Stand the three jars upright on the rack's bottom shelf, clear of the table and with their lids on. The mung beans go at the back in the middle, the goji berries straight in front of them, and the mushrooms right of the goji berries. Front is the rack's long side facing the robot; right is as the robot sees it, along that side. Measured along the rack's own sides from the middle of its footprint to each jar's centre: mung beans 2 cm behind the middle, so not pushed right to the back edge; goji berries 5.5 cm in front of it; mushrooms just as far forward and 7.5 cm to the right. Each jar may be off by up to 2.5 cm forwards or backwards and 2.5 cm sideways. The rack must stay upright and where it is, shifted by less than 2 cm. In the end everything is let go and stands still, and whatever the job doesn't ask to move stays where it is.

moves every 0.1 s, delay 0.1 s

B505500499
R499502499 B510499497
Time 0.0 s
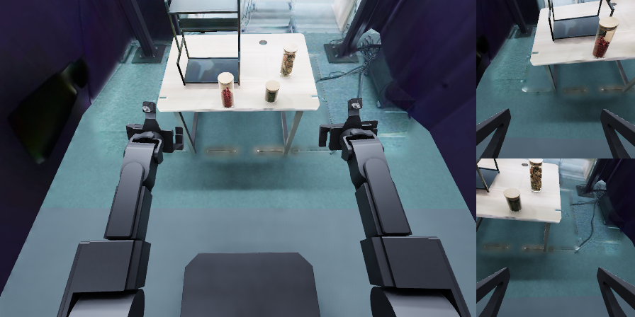C561 R575631352511555583599485497099e579606235 L439630351492554584599514501100e434605234

R499502499 B515498496
B519498496
B520497496
B520497495
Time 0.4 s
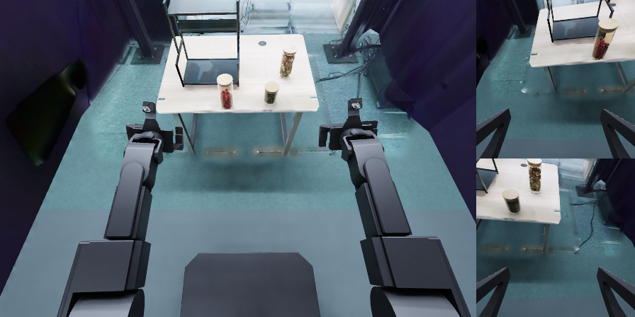C562 R576632349512555583599485496099e579606232 L440630350493554584599514500100e434606233

B520497495
B520497495
B520497495
B521497495
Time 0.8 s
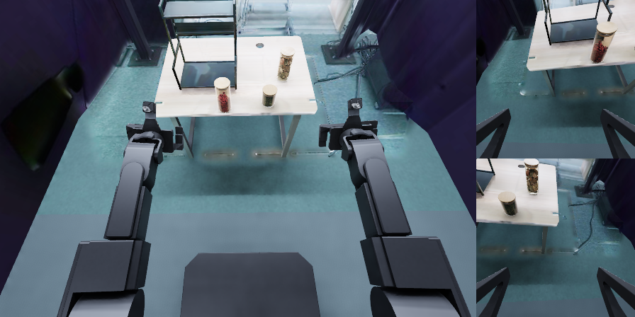C562 R573633345511555583599485497099e577607228 L437632345492554584599514501100e432607227

B521497495
B521496495
B521496495
B520496495
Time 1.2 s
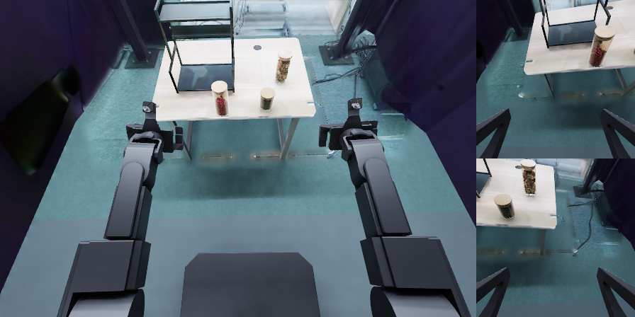C562 R576628347511555583599485497099e580602230 L440626346492554584599514501100e435602229

B520497495
B520497495
B520497495
B521497495
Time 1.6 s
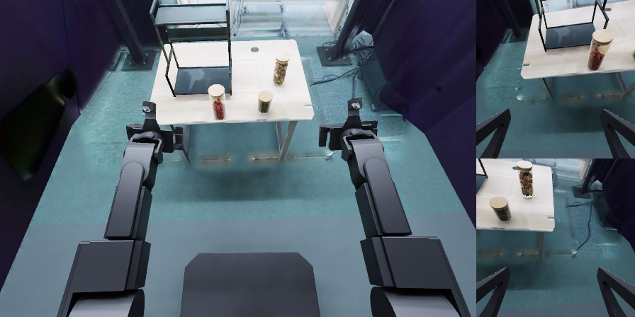C562 R578633348511555583599485497099e581608231 L442632348492554584599514501100e436608230

B521496495
B521496495
B521496495
B520497495
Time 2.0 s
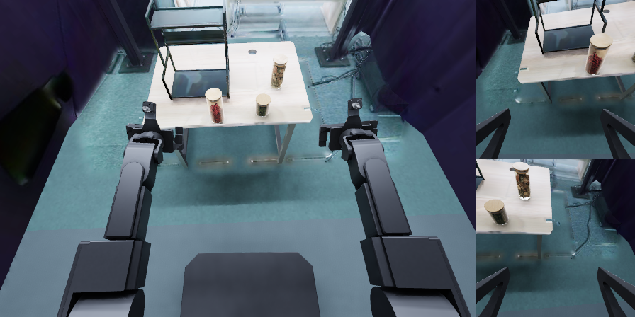C562 R574633351511555583599485497099e578608233 L438632350492554584599514501100e432607232

B520497495
B520497495
B520497495
B521497495
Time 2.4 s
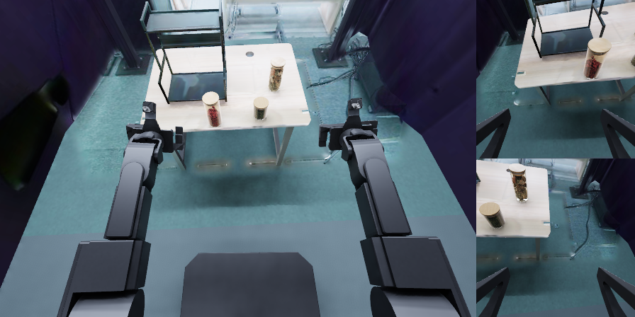C562 R574633352511555583599485497099e578608235 L438632351492554584599514501100e433608233

B521497495
B521497495
B521496495
B520496495
